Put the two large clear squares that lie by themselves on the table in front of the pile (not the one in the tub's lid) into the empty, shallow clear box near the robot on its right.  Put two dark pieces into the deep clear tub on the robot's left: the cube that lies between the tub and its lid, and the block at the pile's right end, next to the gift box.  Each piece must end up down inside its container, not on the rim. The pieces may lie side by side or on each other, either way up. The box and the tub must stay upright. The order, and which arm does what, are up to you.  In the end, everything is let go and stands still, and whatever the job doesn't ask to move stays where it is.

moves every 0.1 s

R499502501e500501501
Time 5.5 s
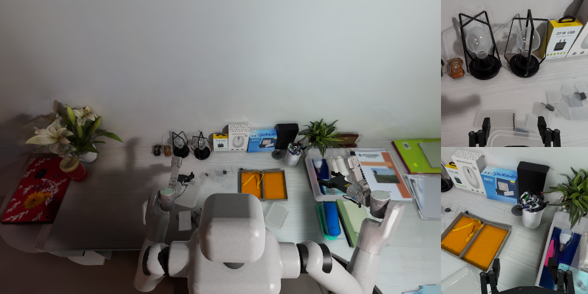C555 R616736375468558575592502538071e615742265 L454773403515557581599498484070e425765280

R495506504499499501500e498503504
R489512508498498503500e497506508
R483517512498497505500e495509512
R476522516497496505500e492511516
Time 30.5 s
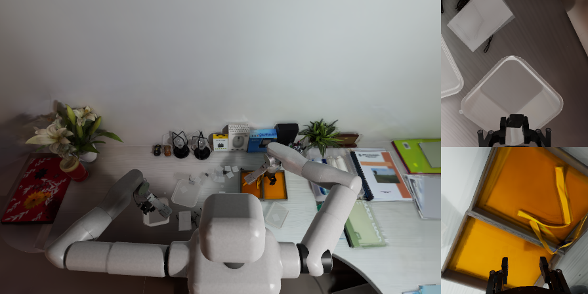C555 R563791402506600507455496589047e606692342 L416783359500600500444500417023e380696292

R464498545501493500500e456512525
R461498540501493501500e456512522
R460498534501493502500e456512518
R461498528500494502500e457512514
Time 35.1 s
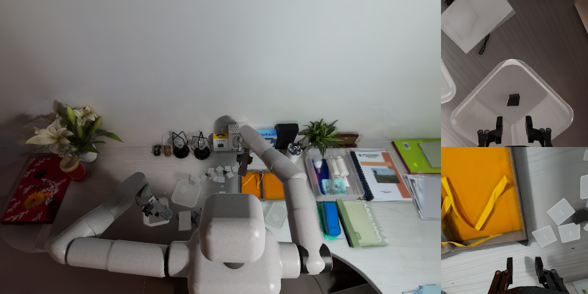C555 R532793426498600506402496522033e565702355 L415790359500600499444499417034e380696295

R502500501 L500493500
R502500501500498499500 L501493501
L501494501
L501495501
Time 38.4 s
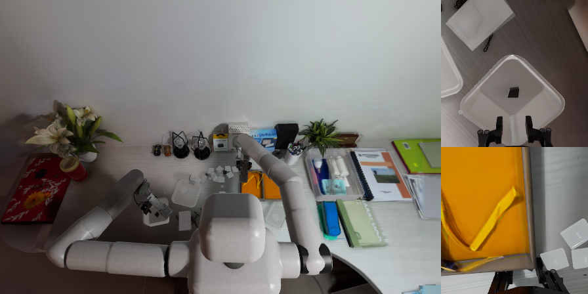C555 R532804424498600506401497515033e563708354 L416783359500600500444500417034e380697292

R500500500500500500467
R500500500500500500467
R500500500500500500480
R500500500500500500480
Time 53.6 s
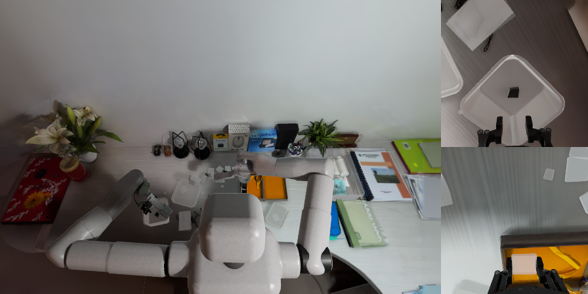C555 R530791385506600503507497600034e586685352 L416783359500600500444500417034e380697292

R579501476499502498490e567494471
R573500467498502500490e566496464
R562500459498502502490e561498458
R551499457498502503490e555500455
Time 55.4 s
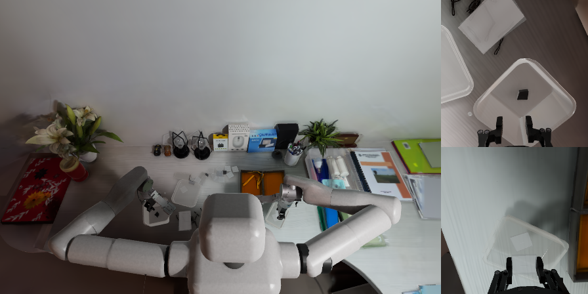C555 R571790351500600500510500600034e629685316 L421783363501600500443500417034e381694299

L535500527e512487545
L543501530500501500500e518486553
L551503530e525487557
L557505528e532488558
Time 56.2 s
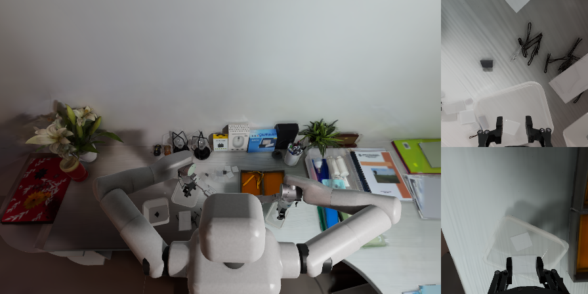C555 R571790351500600500510500600034e629685316 L466786382502600500444501417034e407686339

L555509503500502502500e544499533
L546508501e539500525
L536507499e530501517
L520505499e518501510
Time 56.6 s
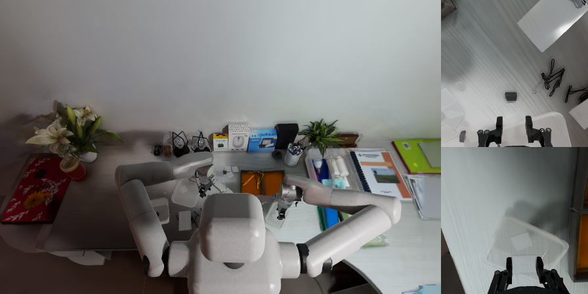C555 R571790351500600500510500600034e629685316 L483789381500600500442500418034e421686348

L508502499e507501504
hold
hold
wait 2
R500505500 L500507500
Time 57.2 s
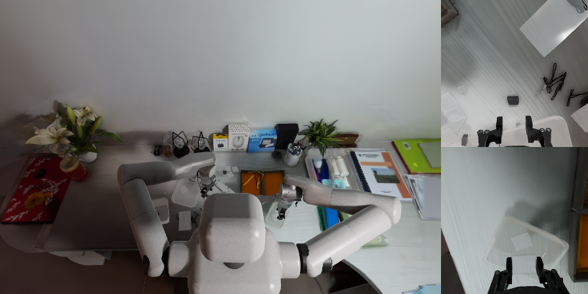C555 R571790351500600500510500600034e629685316 L484789381500600500442500418034e422686349

R500511501 L500513500
R499514501 L500516499
R498515500 L500516499
R499515499 L501515499
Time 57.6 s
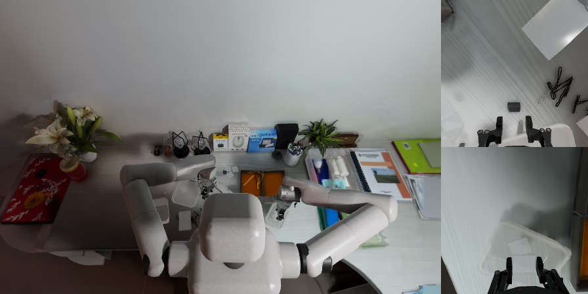C555 R571795352500600500510500600034e628688318 L484795381500600500443500418034e423689350

R499515498 L501516499500499500500
R499515499 L500516499
R499515499 L499515499
R499509499 L500515499
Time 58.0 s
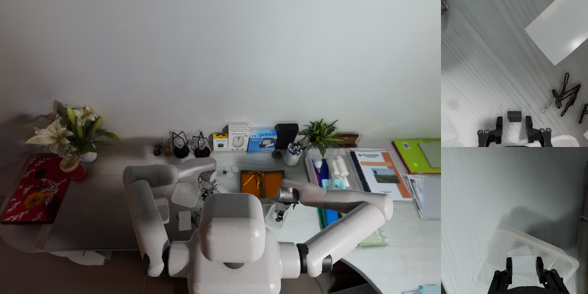C555 R571800353500600500510500600034e627690320 L485800381500600500443501418034e425692351

R499503498 L500515499
L499511499
L499505499
L500502500
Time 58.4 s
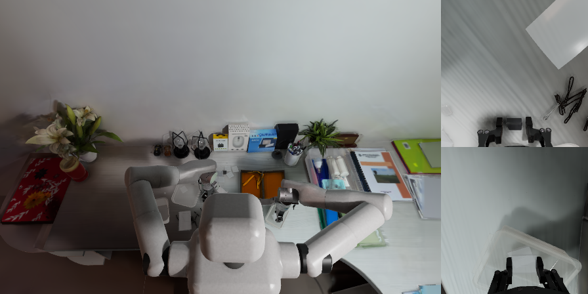C555 R571801352500600500510500600034e627690320 L485804381500600500443500418034e425695351

R499500500500500500514 L500502500500500500467
R499500500500500500510 L500501500500500500467
R500500500500500500506 L500501500500500500479
L500500500500500500480
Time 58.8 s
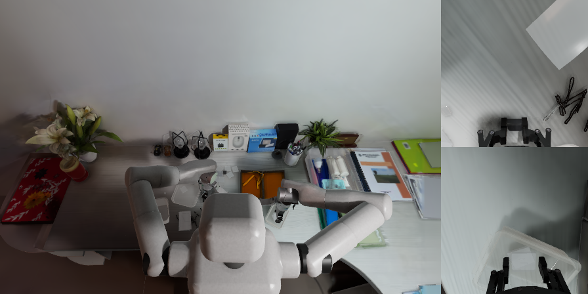C555 R571801352500600500510500600043e627690320 L485804381500600500444500417021e425695352

L500500500500500500480
L500500500500500500480
R500494499 L500494500
R500489499 L500488500
R501490501 L500489500
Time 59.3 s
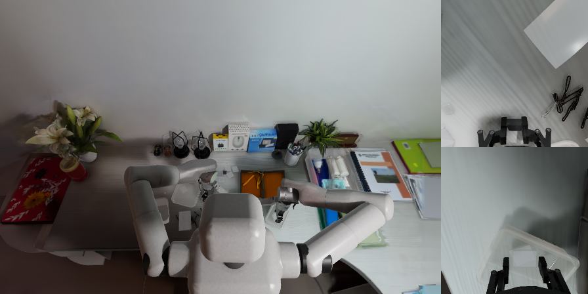C555 R570799352500600500510500600043e628689320 L485802381500600500443500418021e425693351

R502490502501500500505 L500488501
R502488501500500500505 L499486500
R501485500 L500483502
R501485501 L500483502
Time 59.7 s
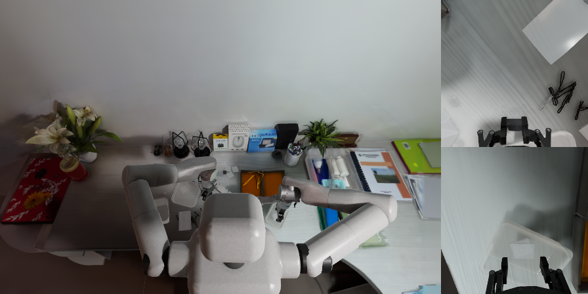C555 R570794352500600499509501600048e628687318 L485798381500600500443500418021e424691351

R501488501 L500487501
R501489502 L500487501
R502487501 L499485500
R502490501 L500488501
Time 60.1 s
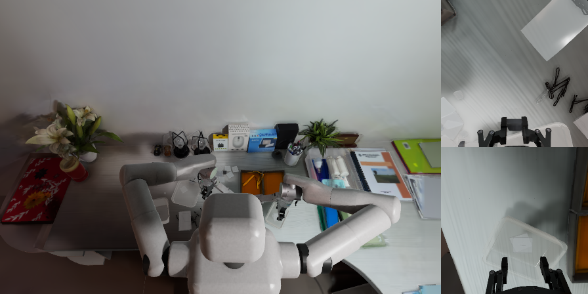C555 R570789352500600499509501600048e629685316 L485792381500600500443500418021e423688350

R501495501 L500494501
L500498500
hold
hold
L495498500e497499498
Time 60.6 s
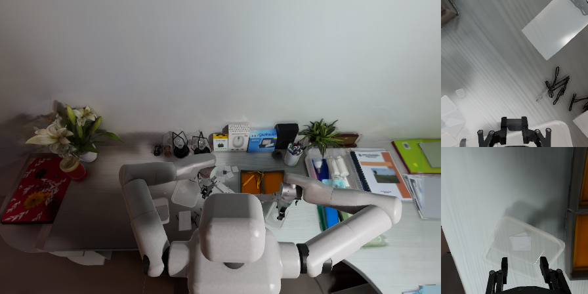C555 R570788352500600500509500600048e629685316 L485791381500600500443500418021e422687349

L484496501e489498494
L469494500e477498487
L455492499499499501490e467498480
L445491494e459498472
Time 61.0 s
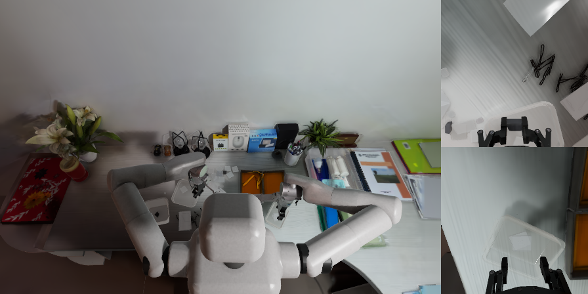C555 R571788352500600500510500600048e629685316 L471789381499600499443499418021e412686343

L439490490e454499463
L436489483e452501455
L437489477e454504448
L441491472e459508443
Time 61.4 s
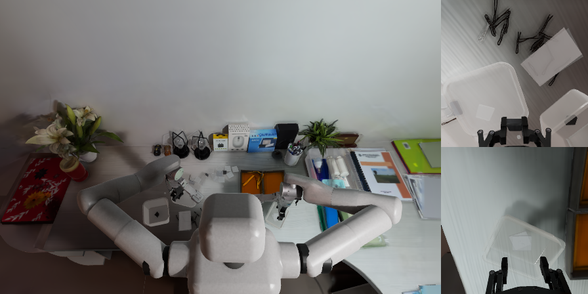C555 R571788352500600500510500600048e629685316 L445784374499600499443499418021e393687325

L447493468e465512441
L455495466e472514441
L463497467e479516444
L471498470e486516450
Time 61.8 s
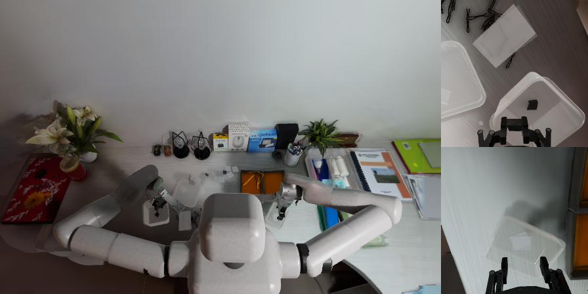C555 R571788352500600500510500600048e629685316 L427783362499600499444499417021e382692303

L479499475e491515458
L486500481501500499490e495512468
L492501488e498507480
L497501494e499502492
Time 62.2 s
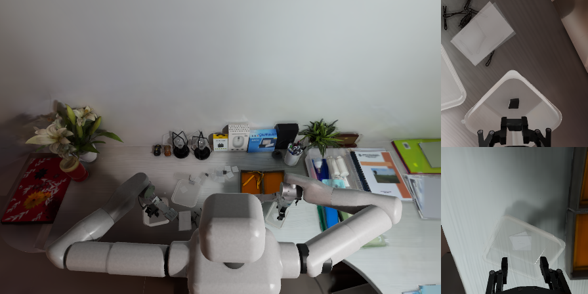C555 R571788352500600500510500600048e629685316 L422782355500600500444500417021e380697291

hold
hold
hold
hold
L501512500
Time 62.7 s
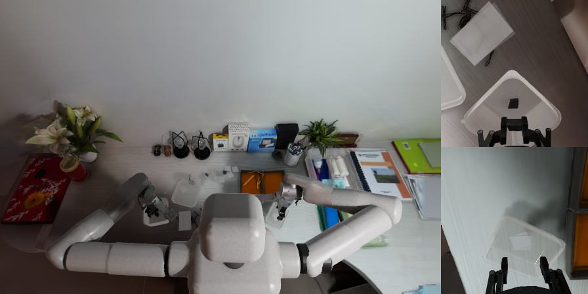C555 R571788352500600500510500600048e629685316 L422783355500600500444500417021e380697292

L502523499
L501532497
L499536497
L499527497
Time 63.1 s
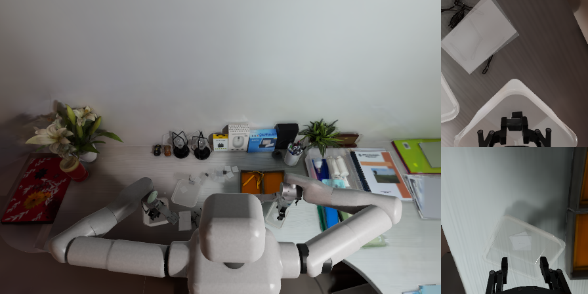C555 R571788352500600500510500600048e629685316 L422795355500600501444501417021e380696296

L499523497
L499525499
L498518498499500501514
L499507498499500501512
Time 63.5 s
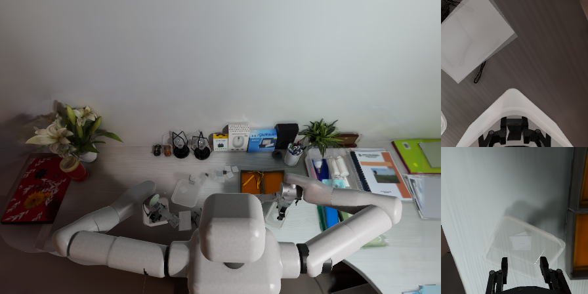C555 R571788352500600500510500600048e629685316 L422802355500600500444500417022e381696300

L500501500500500500510
hold
hold
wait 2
L500490500
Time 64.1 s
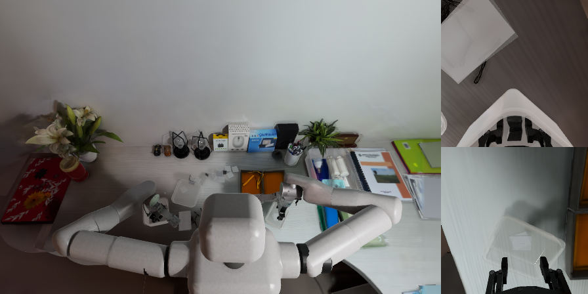C555 R571788352500600500510500600048e629685316 L422802354500600500444500417032e381696299

L500479500
L501462503
L501451503
L502457505
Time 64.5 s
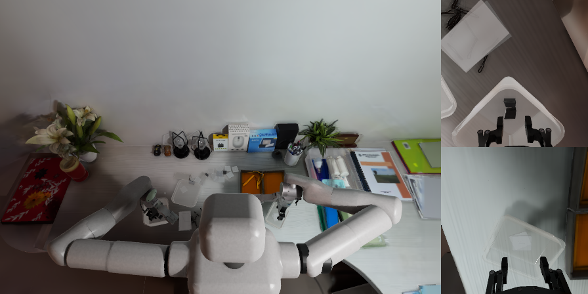C555 R571788352500600500510500600048e629685316 L421789353499600498444498417032e380696293

L502467505
L501483503
L501494503
hold
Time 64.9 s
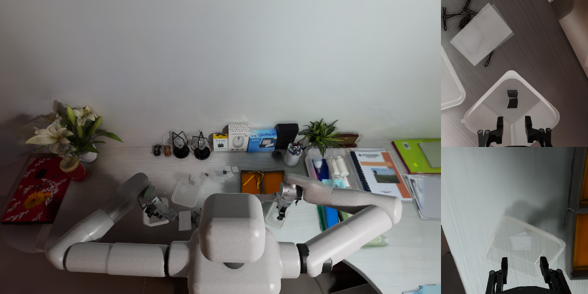C555 R571788352500600500510500600048e629685316 L422782355500600500444500417032e379697291

hold
hold
hold
hold
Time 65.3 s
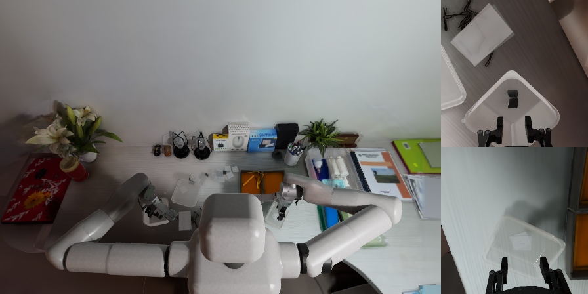C555 R571788352500600500510500600048e629685316 L422781355500600500444500417032e379697291

hold
hold
hold
hold
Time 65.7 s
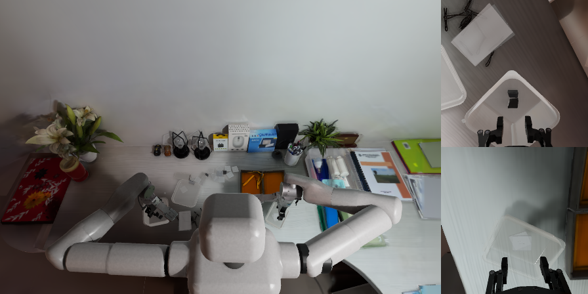C555 R571788352500600500510500600048e629685316 L422781355500600500444500417032e379697291

hold
hold
hold
hold
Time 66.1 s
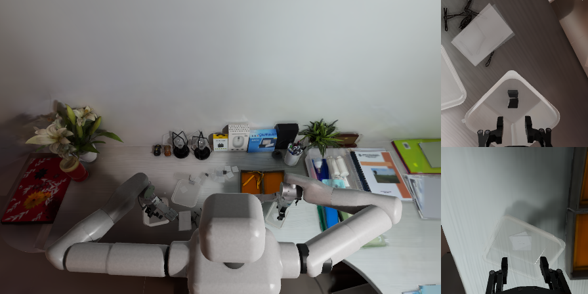C555 R571788352500600500510500600048e629685316 L422781355500600500444500417032e379697291

done
